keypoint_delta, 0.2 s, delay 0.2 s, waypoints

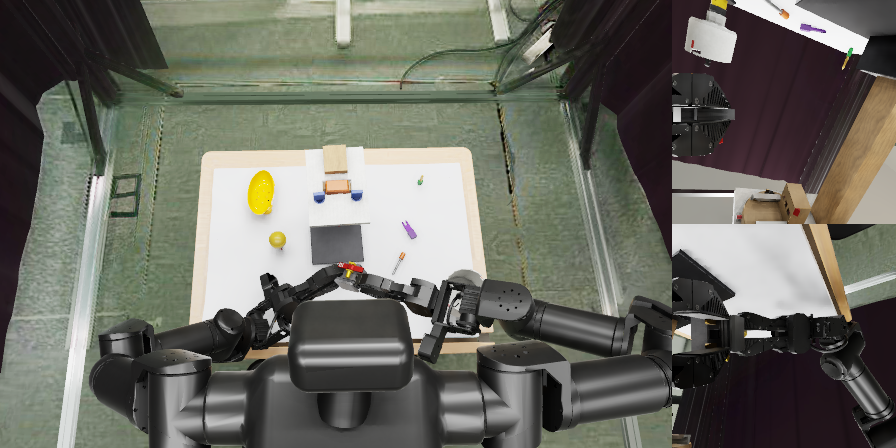R 71 1142 261, -84 45 31, -40 -89 21, 33. L 19 1172 296, 85 -28 44, -40 -90 19, 12. Camera 1334, 1 94 34, 100 -1 0

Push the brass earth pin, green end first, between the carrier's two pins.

R524487497506510500498495503 L501499499505510497496488502
